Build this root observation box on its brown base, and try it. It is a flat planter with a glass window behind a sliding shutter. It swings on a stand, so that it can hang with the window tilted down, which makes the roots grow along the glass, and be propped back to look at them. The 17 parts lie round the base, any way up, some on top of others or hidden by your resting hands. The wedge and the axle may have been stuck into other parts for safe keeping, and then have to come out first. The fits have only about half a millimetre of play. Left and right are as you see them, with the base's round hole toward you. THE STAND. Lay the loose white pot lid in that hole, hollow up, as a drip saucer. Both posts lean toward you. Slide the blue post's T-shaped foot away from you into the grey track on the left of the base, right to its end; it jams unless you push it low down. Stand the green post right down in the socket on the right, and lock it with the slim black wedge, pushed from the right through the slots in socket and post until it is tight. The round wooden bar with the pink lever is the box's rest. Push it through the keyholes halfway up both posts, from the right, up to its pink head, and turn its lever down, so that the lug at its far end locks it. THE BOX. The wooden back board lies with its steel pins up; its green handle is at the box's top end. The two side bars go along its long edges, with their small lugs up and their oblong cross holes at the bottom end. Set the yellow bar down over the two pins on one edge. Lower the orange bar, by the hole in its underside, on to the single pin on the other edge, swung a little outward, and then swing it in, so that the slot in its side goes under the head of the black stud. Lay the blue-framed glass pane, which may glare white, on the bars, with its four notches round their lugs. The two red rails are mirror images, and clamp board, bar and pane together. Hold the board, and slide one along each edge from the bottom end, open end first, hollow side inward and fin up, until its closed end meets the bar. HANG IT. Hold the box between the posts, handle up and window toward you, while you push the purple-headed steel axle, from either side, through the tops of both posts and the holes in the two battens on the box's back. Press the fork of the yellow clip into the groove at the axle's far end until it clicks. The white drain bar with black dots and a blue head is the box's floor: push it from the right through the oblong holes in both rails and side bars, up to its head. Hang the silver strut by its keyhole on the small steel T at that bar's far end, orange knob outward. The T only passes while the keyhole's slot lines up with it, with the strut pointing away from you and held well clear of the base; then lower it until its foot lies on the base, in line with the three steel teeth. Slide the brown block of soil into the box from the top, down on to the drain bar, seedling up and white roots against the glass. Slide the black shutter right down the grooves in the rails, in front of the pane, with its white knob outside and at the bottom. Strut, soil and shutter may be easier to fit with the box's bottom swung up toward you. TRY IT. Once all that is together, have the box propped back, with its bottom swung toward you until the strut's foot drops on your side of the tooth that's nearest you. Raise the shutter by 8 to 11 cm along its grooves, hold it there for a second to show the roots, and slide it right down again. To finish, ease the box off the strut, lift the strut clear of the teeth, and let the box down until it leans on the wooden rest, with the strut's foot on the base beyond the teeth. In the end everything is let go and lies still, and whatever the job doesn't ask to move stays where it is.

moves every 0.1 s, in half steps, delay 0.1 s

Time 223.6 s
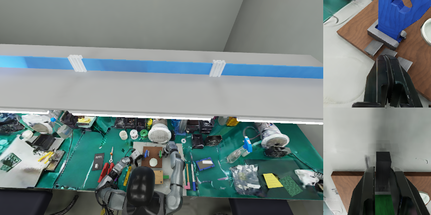C550 R513764346482598499499499400014e526694307 L468764342568556547557500418000e418726280

R499482516506502499490 L500506496
R499484516506502499490 L500506496
R499484516506500499490 L500506496
R499482516506502499490 L500506496
R499482516506502499490 L500506496
R499484516506502499490 L500506496
R499484516506500499490 L500506496
R499482516506500499490 L500506496
R500484518508502499490 L500506496
R500484518508502499490 L500506496
R499484516506502499490 L500506496
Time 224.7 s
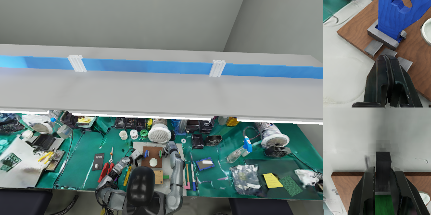C550 R513764346483599499498499400014e526694307 L468764342568556547557500418000e418726280

R499482516506500499490 L500506496
R499482516506500499490 L500506496
R499484516506500499522 L500506496
R500484518508500499522 L500506496
R500484518506500499517 L500506496
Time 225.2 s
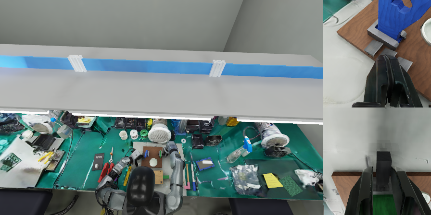C550 R513763346483599500498499400024e526694307 L468764342568556547557500418000e418726280

R499486514 L500506496
R501486514 L500506496
R501490510 L500506496
R501490508 L500506496
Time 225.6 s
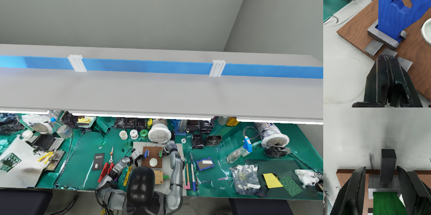C550 R513763347483599501499500400034e526694307 L468764342568556547557500418000e418726280

R501490508 L500506496
R501490508 L500506496
R503488512 L500506496
R503488512 L500506496
R503488512506502499500 L500506496
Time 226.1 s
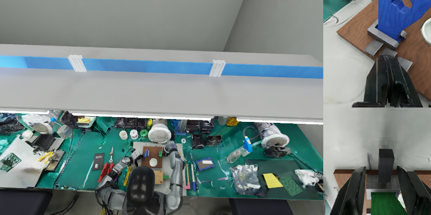C550 R513763346483599500499500400034e526694307 L468764342568556547557500418000e418726280

R501490510 L500506496
R501490510 L499506494
R503486514 L500506496
R501486514 L500506496
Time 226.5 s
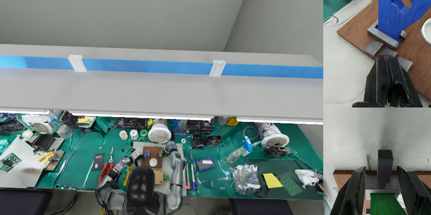C550 R513763346483598500499500400034e526693307 L468764342568556547557500418000e417726280

R501488512 L500506496
R501488512 L500506496
R505470512504502500510 L493484493500500498534
R507450509504500500510 L489462489502502498534
R509440507504500500505 L484452481500502498525
R508442503 L487438489505502494506
R514444495501522508500 L488416497530504499500
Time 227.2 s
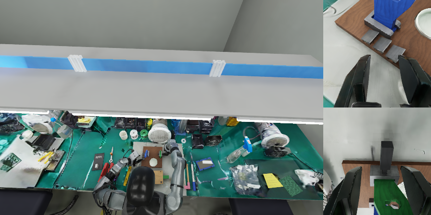C550 R514757347482598502499501400043e527688307 L465763338567560544557498418033e415724278

R517444486498542520500 L486400501553508505500
R515458463498558522500 L500378528567514512500
R503472444498562518500 L513364557570518516500
R504508409495546490500 L532360565558522515500
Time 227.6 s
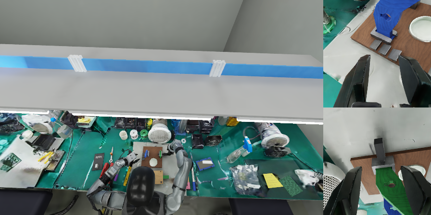C550 R518748344474596508473500404043e535677303 L462749337566553553551519416033e410718274

R512538389493530464500e522472478 L543366554545526514500e514478563
R526552385493508444500e502492496 L552374526531530515500e516472563
R537548396494494436500 L554378503523534514500
R540538408494482434500 L552378477519540512500
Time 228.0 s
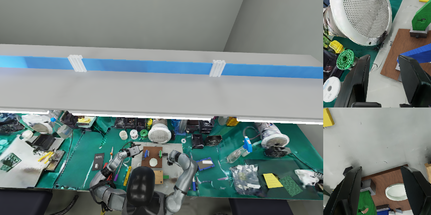C550 R521754326496600508458506409043e538672299 L470728345571547553533543416033e412713284

R549532413492482434500 L549382460517544511500
R557524413488482437500 L541388444517552511500
R563520412486482435500e456550526 L537388437519558508500
R570510410482480435500e462558521 L520424458514540503500
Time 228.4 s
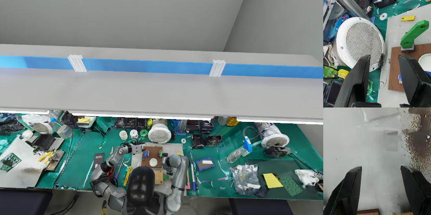C550 R529760311533594506475515404043e528676304 L478709338579550535505552415033e413705291

R566502406479478438500 L508456481510520499500
R560490402469478444500 L504478496508506497500
R561486390459484447500 L504476500508504495500
R544486426471492466500e484542501 L504474500510502495500
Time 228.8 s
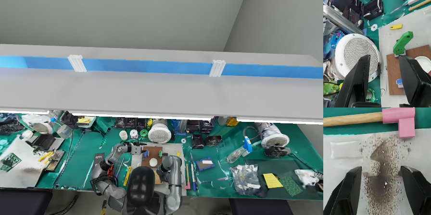C550 R538762295562578501493507400043e520687307 L480705334582551526493553416033e414702293

R527488464486498483500e502522500 L504474500510502495500
R513490489495502492500 L504474500510502495500
R505492494 L504474502510502495500
R505492494 L504474502510502495500
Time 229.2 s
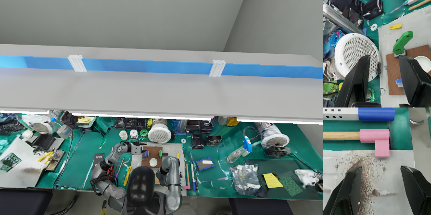C550 R542761289570571497496499400043e518691307 L480705334582552526493553415033e414702293

R505494494 L504474502510502495500
R505494494 L504474502510502495500
R505494494 L504474502510502495500
R505494494 L504474502510502495500
R505494494 L504474502510502495500
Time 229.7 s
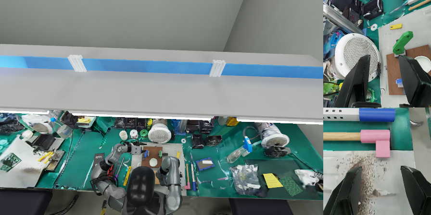C550 R542761289571571497496499400043e518691307 L480705334582552526493553416033e414702293

R505494494 L504478500508502495500
R505494494 L502486500506502497500
R503496494 L500492500
R504496496 L500494502
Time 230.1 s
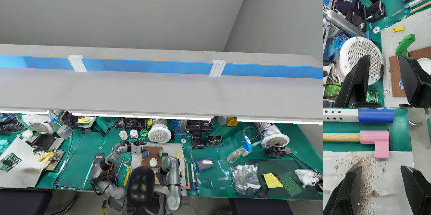C550 R542761288571570496496498400043e518691307 L480702334583550526493556417033e414701293

R502498498 L500496502
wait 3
R508504499
R514510501
R516514501
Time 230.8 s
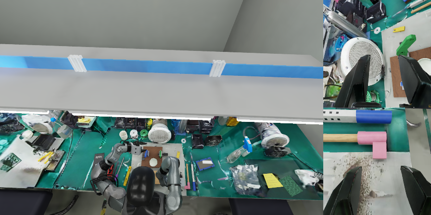C550 R543761288571570495495497400043e519692307 L480702334583549527493557418033e414701293

R516516505
R514514503e532522497
R508510503e530518497
R506506505
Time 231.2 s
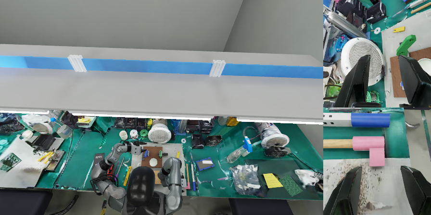C550 R546763287572569493494497400043e522694307 L480701334583549526493557418033e414701293

R503508510502494502500
R506510505
R508510503
R508510503e520514496
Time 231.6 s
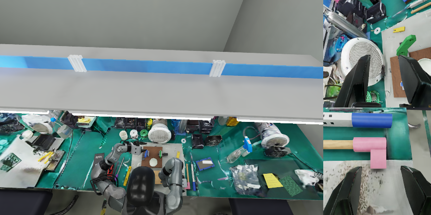C550 R547764287571570495495497400043e524696307 L480701334583549526493557418033e414701293

R508508503e522514494
R506508505
R503506508
R503508506
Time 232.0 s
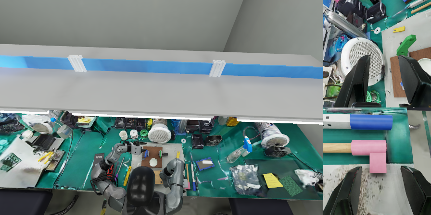C550 R548765287572569494495497400043e527698306 L480701334583549526493557418033e414701293

R504508504
R506508501
R506508501
R506508501
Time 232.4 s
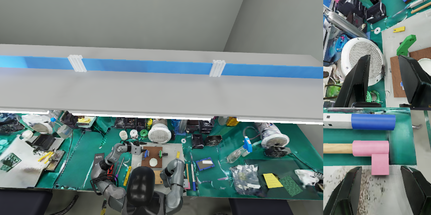C550 R549766287572570495496497400043e528699306 L480701334583549526493557418033e414701293

R506508501
R508508501
R506506501
R504504502
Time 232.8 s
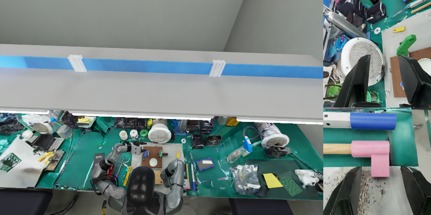C550 R549767287571570495496497400043e528700306 L480701334583549526493557418033e414701293

R502504502
R502504502
R502502502
hold
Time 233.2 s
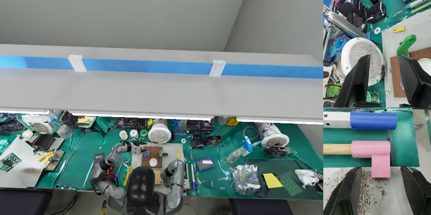C550 R550767287571570495496497400043e529700305 L480701334583549526493557418033e414701293

hold
R502502502502500500460
R502502502502500500460
R500502502500500500471
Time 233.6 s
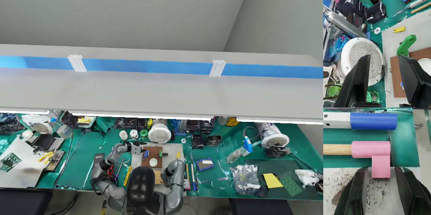C550 R550767287571570495496498400025e529700305 L480701334583549526493557418033e414701293

R500502500500500500481
R500502502502500500481
R500502502500498500481
hold
